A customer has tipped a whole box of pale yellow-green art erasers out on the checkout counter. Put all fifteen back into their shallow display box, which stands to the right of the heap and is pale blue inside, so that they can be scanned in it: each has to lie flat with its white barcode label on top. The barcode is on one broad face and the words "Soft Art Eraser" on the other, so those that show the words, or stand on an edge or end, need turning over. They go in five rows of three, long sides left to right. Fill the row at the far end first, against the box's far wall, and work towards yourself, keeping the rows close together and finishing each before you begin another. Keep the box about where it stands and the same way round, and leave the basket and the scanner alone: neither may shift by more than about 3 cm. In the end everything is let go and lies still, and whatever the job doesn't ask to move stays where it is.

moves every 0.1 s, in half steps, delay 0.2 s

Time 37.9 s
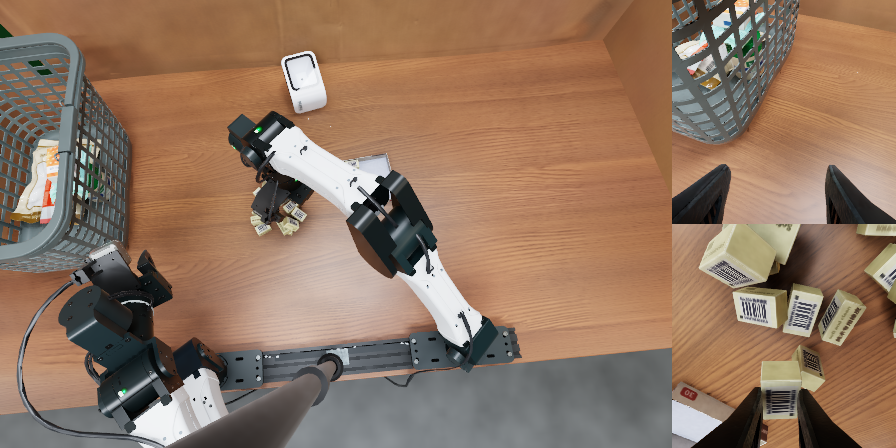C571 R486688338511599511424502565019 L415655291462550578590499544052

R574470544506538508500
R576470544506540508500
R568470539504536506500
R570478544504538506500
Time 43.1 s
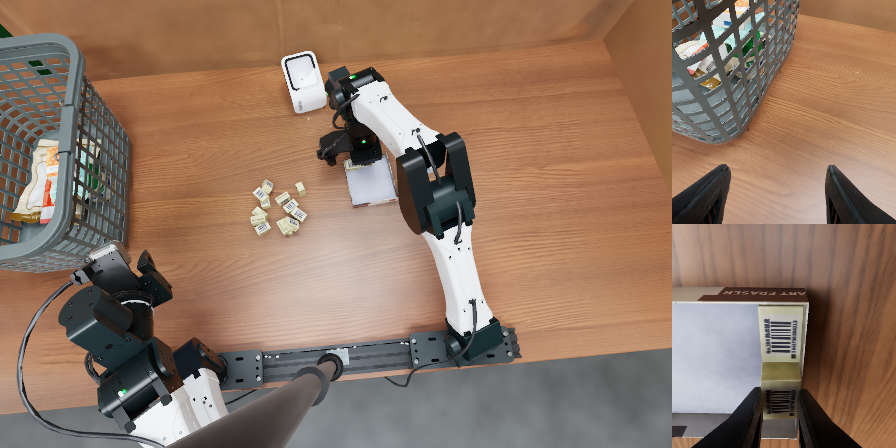C571 R521696360514599502485500599019 L415655291462550578590499544052

R498496504
R498496504
R498496504
R498496504
R498496504
R498498504
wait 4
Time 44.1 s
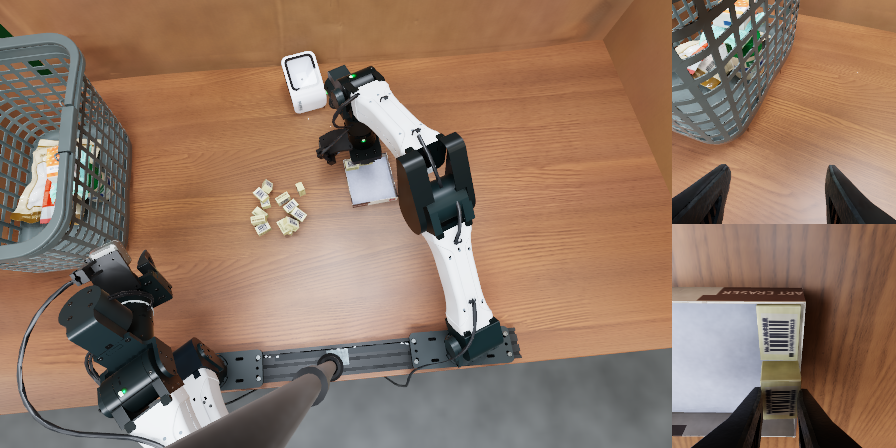C571 R521696360514599502485500599019 L415655291462550578590499544052

R502500500
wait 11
R502500500500500500514
R502500500500500500508
hold
hold
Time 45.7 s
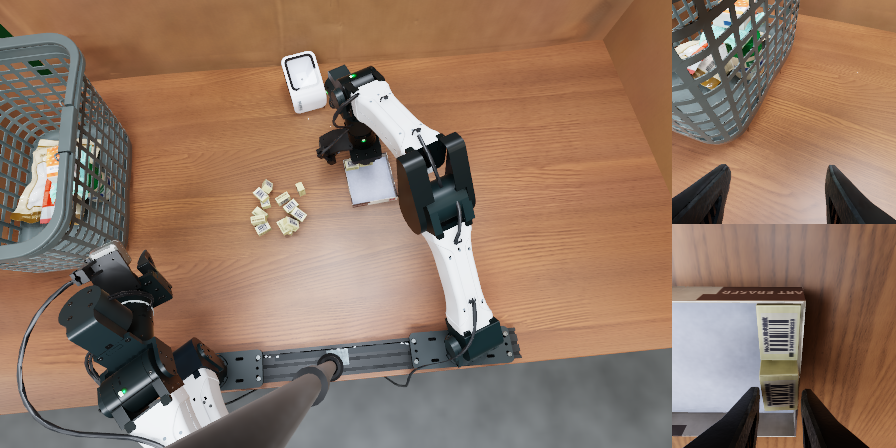C571 R521696361514599502485500599029 L415655291462550578590499544052

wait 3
R498470502504500502500
R498438506508500504500
R494422504507504510508
R488408507509508516508
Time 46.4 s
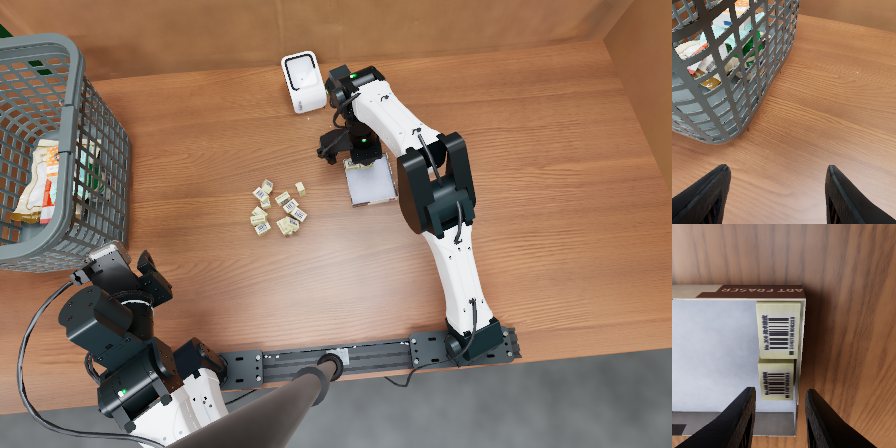C571 R522696360515599501485502599027 L415655291462550578590499544052

R463424488507510524500
R439444469504508532500
R427466446498506534500
R417476434492504534500
